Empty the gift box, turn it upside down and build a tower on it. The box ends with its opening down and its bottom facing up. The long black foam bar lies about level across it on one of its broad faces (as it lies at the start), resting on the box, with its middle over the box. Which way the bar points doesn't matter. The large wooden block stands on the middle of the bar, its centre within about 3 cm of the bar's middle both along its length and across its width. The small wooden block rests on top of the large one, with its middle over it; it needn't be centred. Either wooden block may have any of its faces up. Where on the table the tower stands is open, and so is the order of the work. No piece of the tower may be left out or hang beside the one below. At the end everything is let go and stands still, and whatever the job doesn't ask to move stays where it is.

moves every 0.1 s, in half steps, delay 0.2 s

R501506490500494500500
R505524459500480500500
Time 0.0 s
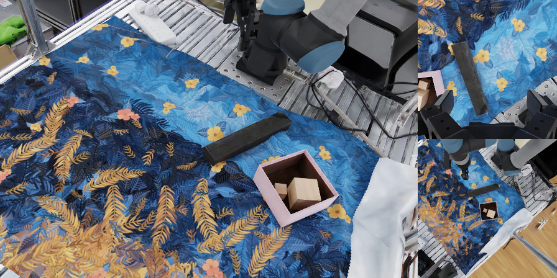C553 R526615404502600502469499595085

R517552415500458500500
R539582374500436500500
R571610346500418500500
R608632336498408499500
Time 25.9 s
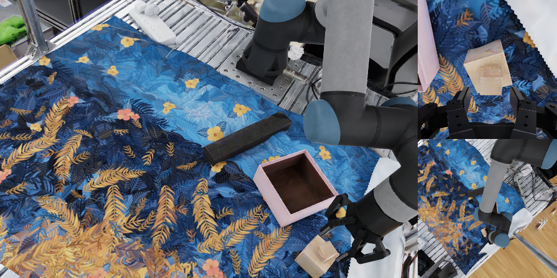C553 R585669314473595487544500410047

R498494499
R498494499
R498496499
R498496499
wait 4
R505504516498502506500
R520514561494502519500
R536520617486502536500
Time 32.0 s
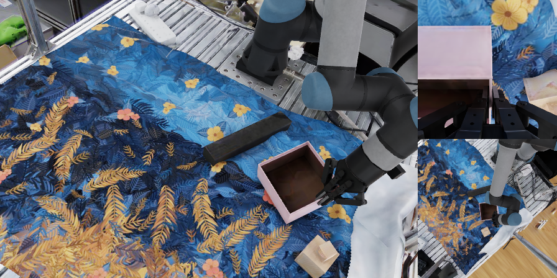C553 R587675343465592484542500409003

R496478494517502459497
R496480494519500460497
R496482494519500460497
R495486496518500458497
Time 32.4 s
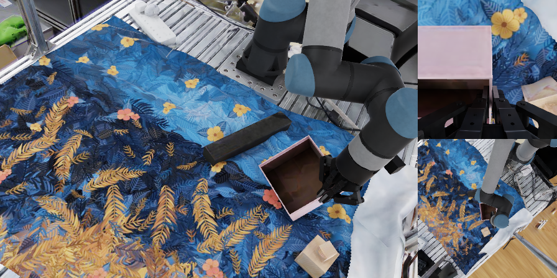C553 R586671343490599496542500409003

R495488496518502458497
R495494496518500458497
R495496496519500460497
R495502496519500460497
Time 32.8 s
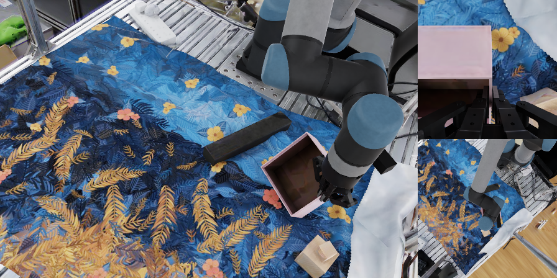C553 R586668342516598507542500409003

R495504496519500460497
R495508496519500460497
R495510496520500458497
R495514496520500458497
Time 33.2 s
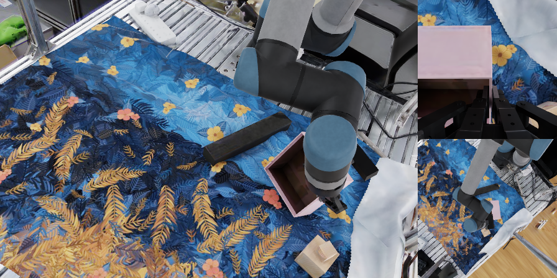C553 R585668342540590519542500409003

R495516496518500458497
R495524496517500459497
R495528496517502461497
R495524496512500475497
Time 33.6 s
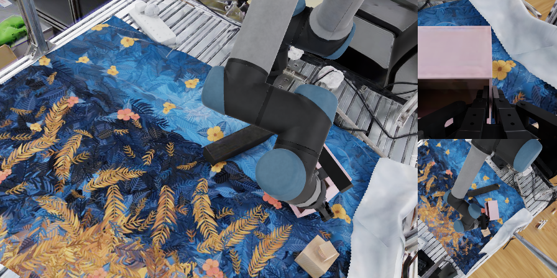C553 R584670342562573529542500409003

R497512497506500487533
R498504499501500498533
R500502500500502500533
R498502499500500500521
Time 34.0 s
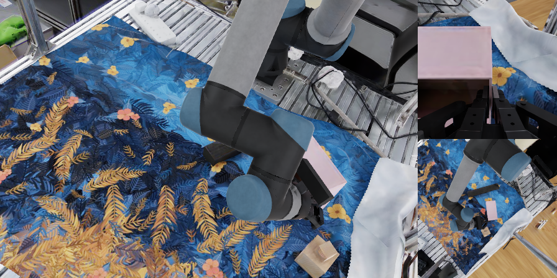C553 R584673341571562533542500409009

R491492495500500500508
R484482493
R480476491
R478476491
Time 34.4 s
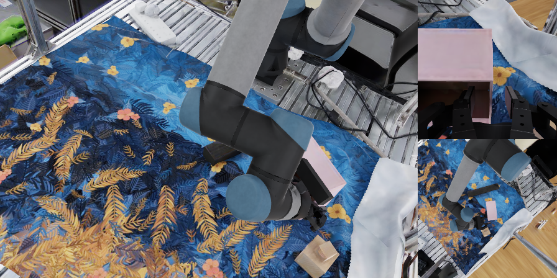C553 R583673341571562533542500409036

R478476489
R478476489
R485474493492486504540
R490472497483472507540
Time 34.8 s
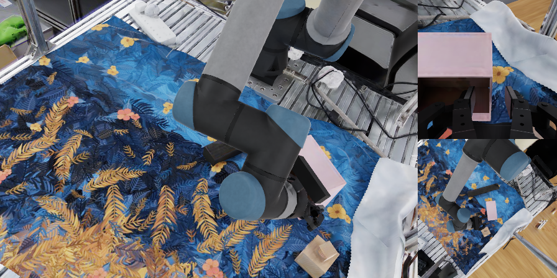C553 R580669339571562533542500409036

R496470499476462509540
R498472499474462508536
R498472499474462508523
R498472499474462508511
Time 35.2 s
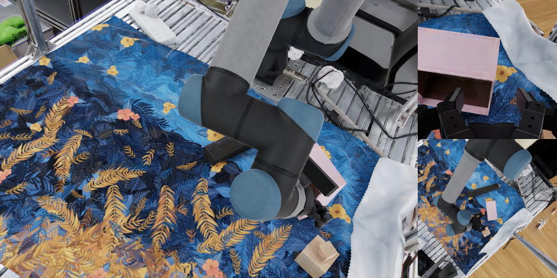C553 R578664339563568538556493418068

R499480497484476505500
R501490498492488504500
hold
hold
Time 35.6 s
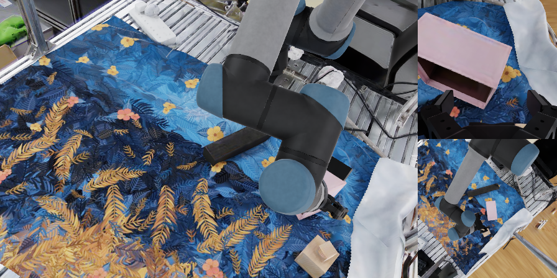C553 R578660339553575540572486432085

hold
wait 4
R502500501496496501500
R507502504484484503500
R516506509471464505500
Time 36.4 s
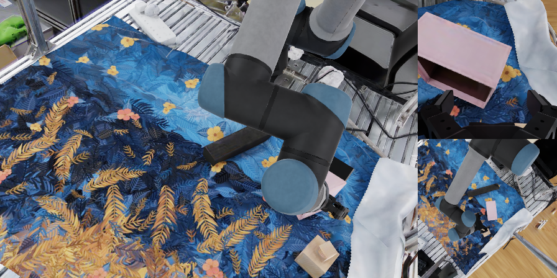C553 R578660339552576540572486432085

R522506516457444509500
R528504518449430513500
R530500518444420517500
R530494516444416522500
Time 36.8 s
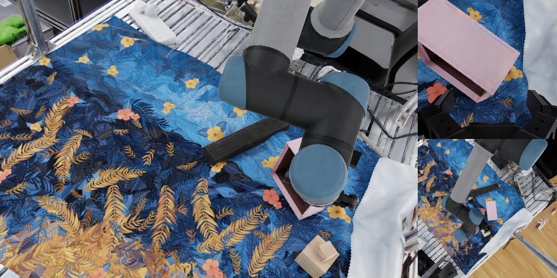C553 R580660340539585535587478455085

R529488516448416523500
R525482514455424523500
R522480516462434521500
R517482514471448518500
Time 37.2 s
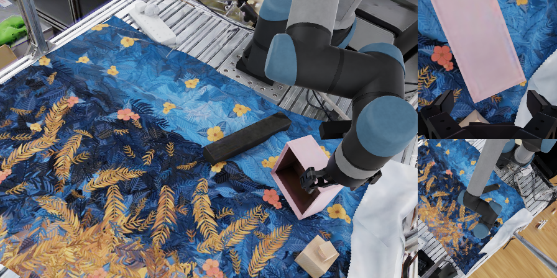C553 R585658342513598516598485511085

R511488510481468513500
R504496506494486506500
R503502505
R500506506
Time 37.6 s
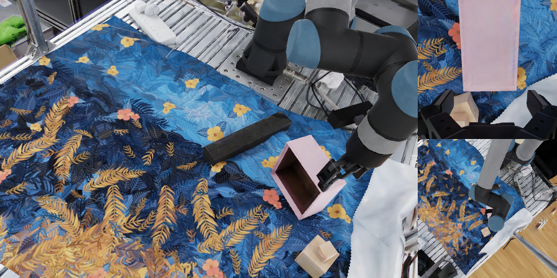C553 R588655343500600500591500541085

R501506504
R501506504
R501506504
R499506504
R499506504
R499504504
R499504504
R499504504
R499504502
R499504502
R499504502
R497516501
R497526501
R496532501
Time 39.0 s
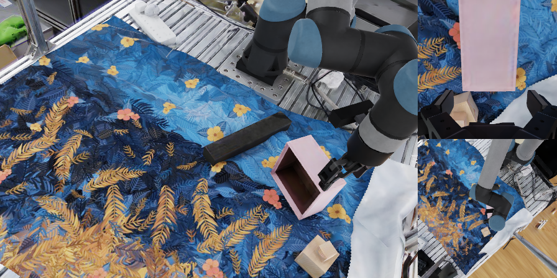C553 R588655344500600500591500542085

R497522501
R497522501
R499522504
R499528504
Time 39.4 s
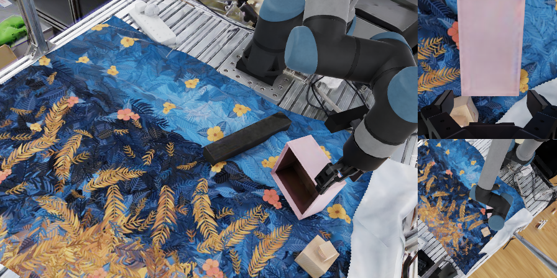C553 R588658344500600500591500542085

R499524504
R497524501
R497522501
R499520502
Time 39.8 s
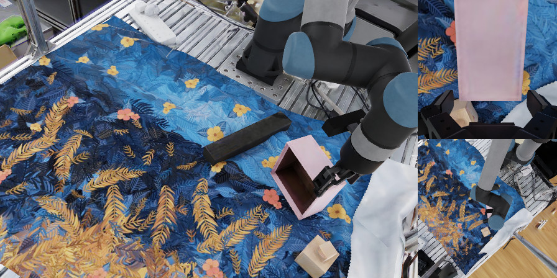C553 R588662344500600500591500542085

R499518504
R499516504
R499516504
R499514502
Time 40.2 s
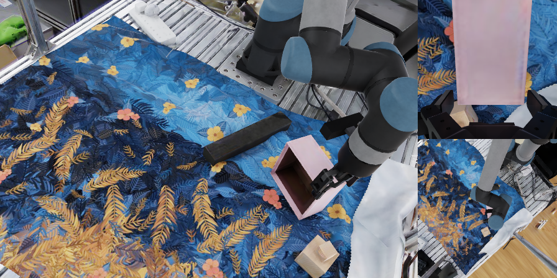C553 R588664344500600500591500542085

R499512502
R499508502
R499502504501502498460
R499500504501502498460
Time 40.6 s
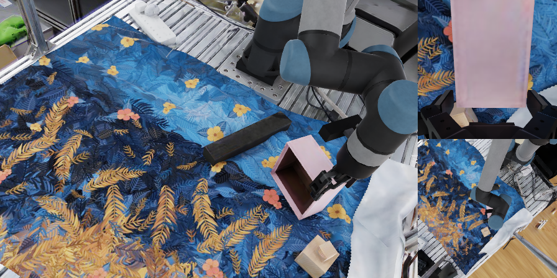C553 R588665344500600500591500542085

R499500504500502500460
R499502502502500501460
R499500502502500501460
R499500502500500500460
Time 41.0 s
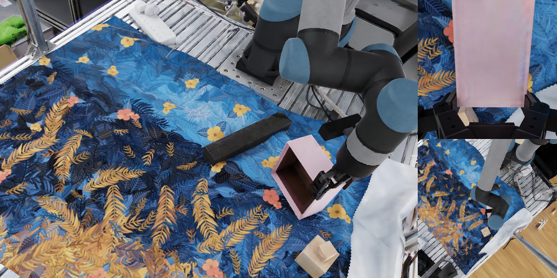C553 R588665344500600500591500541067

R497490501507500484460
R494484498514500469490
R493486496513500473490
R496496499506500489490
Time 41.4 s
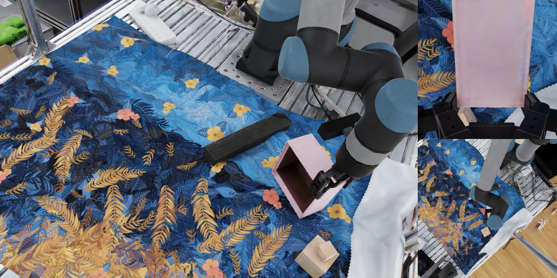C553 R588664344505600502591494541067

hold
hold
hold
hold
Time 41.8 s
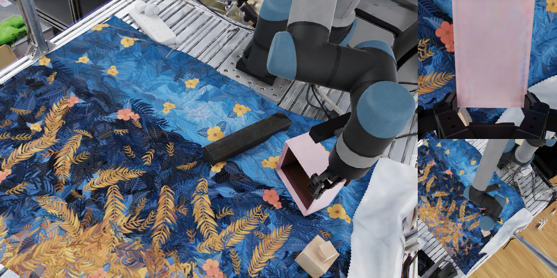C553 R587663344513599506590485541067

R496500499507500484490
R495500496514500469490
R491500495519500456490
R491502495518500458490
R487506494518502458490
R487510494520502458490
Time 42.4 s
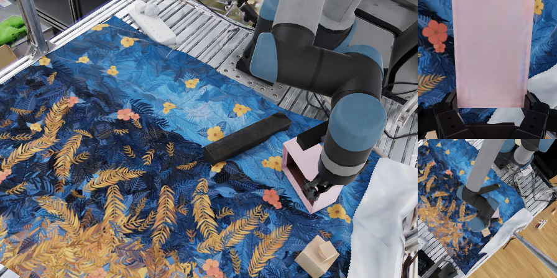C553 R586663343531594515585465539067

R487514494521500456490
R489516494519500456490
R490522492518500458490
R489526494518500458490
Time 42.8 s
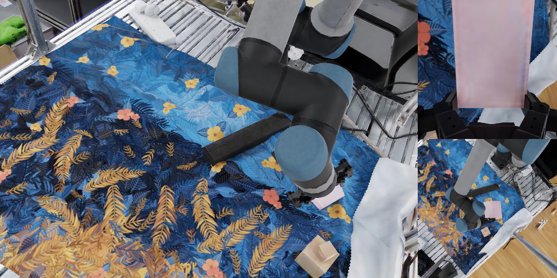C553 R584664343555580525572439533067

R487528494519500460490
R487528494517500461490
R491520495513502473490
R493522496510500476490
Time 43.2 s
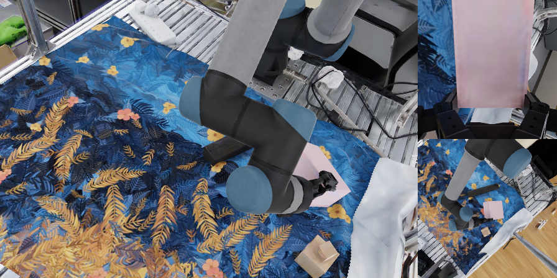C553 R583669342573559534554419524067

R493524496511500478490
R491530495511500472490
R492522498509502480490
R494512498504502489518
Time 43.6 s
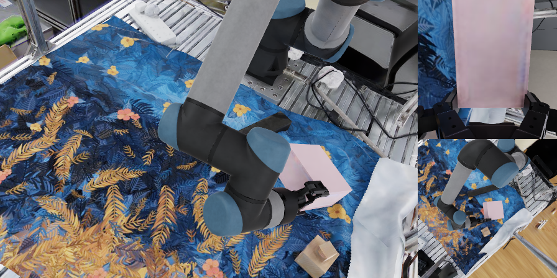C553 R582673341582544538540410518067

R498502499501500498518
R499500497500500500518
R498500499500500500513
R493510496
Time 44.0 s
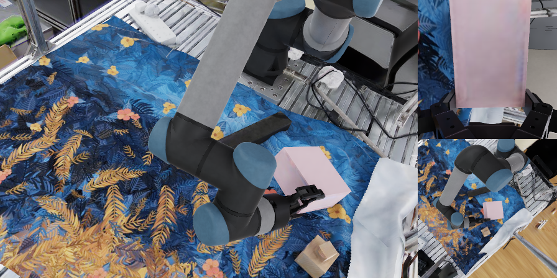C553 R581675341585537538534407516078

R489520494
R485530493
R485530493
R487526494
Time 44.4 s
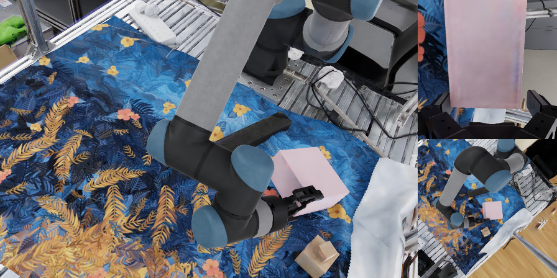C553 R580677340584537538534407516085

R480516491
R472506489
R467502485
R467500485
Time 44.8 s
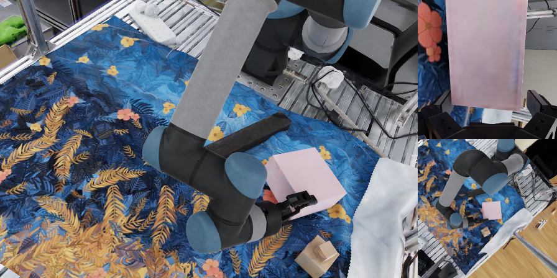C553 R577681339584537538534407516085

R466502487
R466502487
R472502489
R484492493505512512491
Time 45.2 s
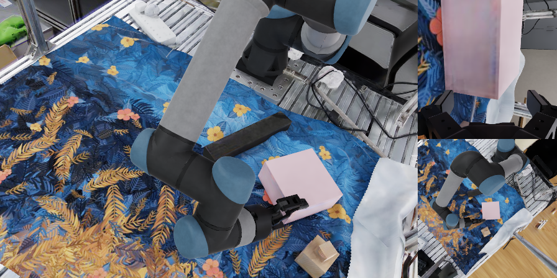C553 R572681337584537538534407516085

R492482498507524523491
R496474499510532533492
R497472497508532532500
R497472497508532532500
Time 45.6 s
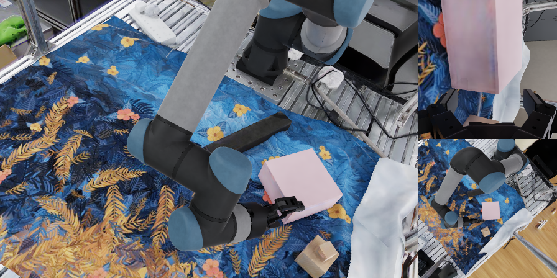C553 R569679335584544532543410510076

R498472499508532532500
R496472499508532532500
R498472499508534532500
R498472499508534532500
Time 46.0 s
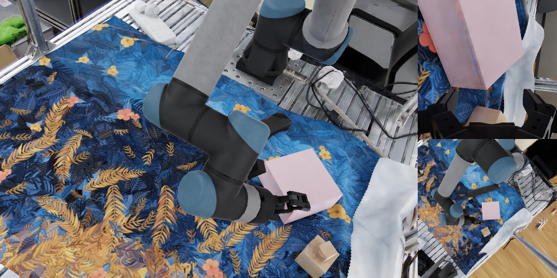C553 R569675335578559519561421495076

R500472500510532533500
R498472499510530533500
R500472500508532532500
R500472500508532532500
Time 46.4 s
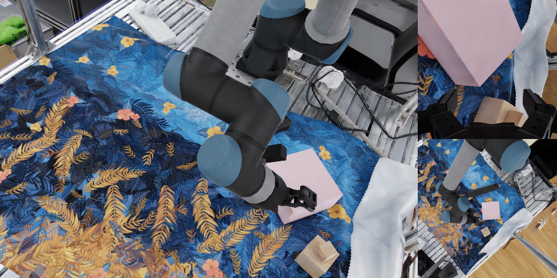C553 R568670334567574507573436476076

R499474502508532532500
R500482500506520519500
R501492503502508507500
hold
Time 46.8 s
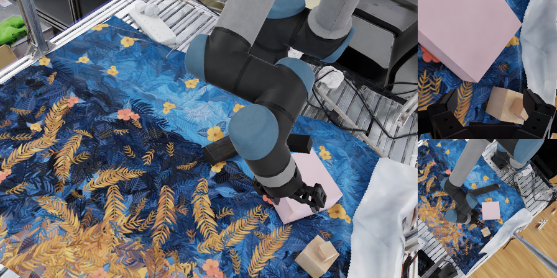C553 R568665334552585500578453458076

hold
hold
hold
R497502510501502503500
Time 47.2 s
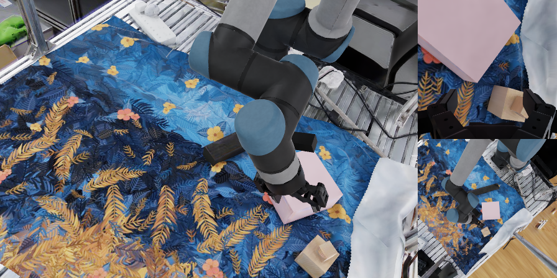C553 R568665334551586500578454457076

R484508535503508509500
R468518572506516519500
R452526608508524528500
R445532636510530535500
R443536656510536539500
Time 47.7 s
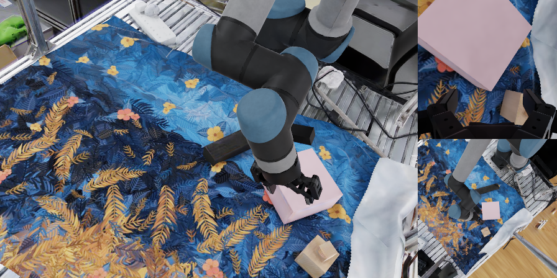C553 R565667343545590499578461451076

R448540666512540540500
R454542666510540539500
R464540656508540539500
R474534639506536533500
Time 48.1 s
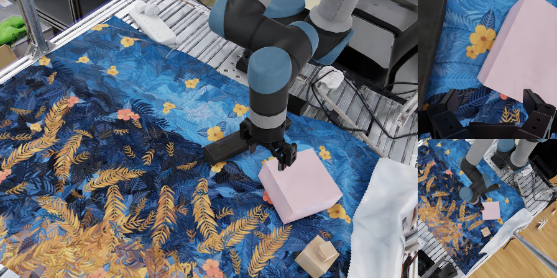C553 R555674371522598498572483433076

R483526610504528527500
R490518570503518516500
R494508530501508509500
R496502505
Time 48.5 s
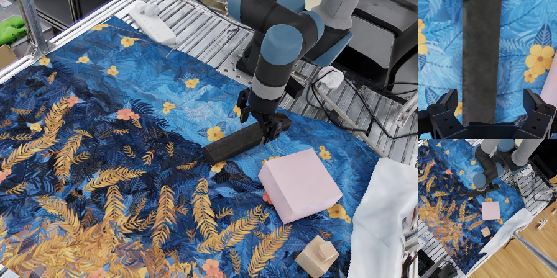C553 R551680394502600500558498419076

hold
hold
hold
R500512500
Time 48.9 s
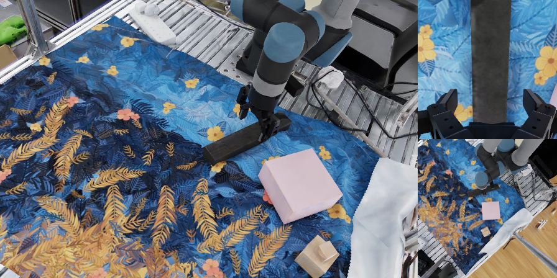C553 R551681396500600500557500417076

R500524500
R500530500501502498500
R500530500
R500532500
R501534503
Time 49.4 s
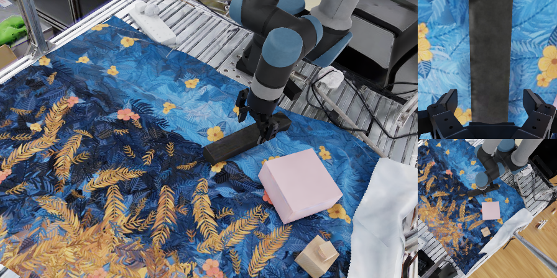C553 R550684396500600500556500417076

R501534503
R501526503
R502514501
hold
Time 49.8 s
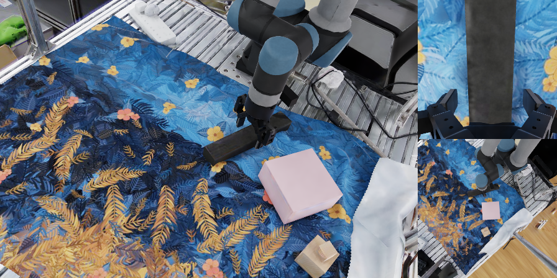C553 R550690396500600500556500417076

R502498501500500500460
R500496500500500500460
R502496501500500500460
R501496503500500500460
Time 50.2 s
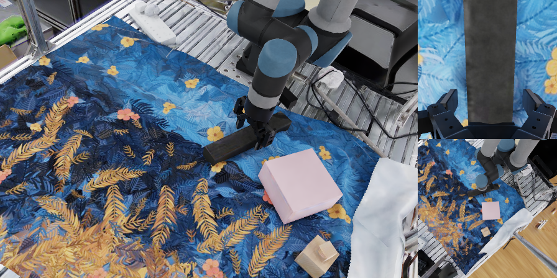C553 R551691396500600500556500417068

R500498500500500500460
R500500500500500500463
R500500500500500500463
R500500500500500500463
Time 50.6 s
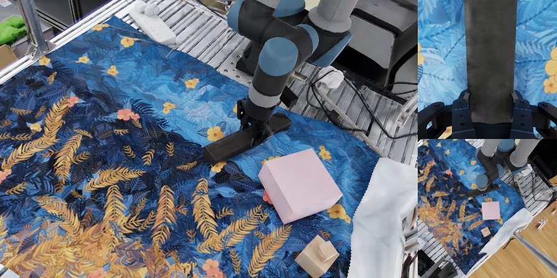C553 R551690396500600500556500417037

R502488501
R502476501
R500466500
R498466499
